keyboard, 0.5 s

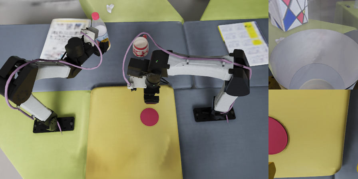R 59 739 298, -5 100 2, -1 -2 100, 93. L -179 714 573, 49 19 85, 87 0 -50, 66. Camera 885, -1 93 38, 100 2 0

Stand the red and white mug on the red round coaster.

R> a7 r12 w96 q16 L> x6
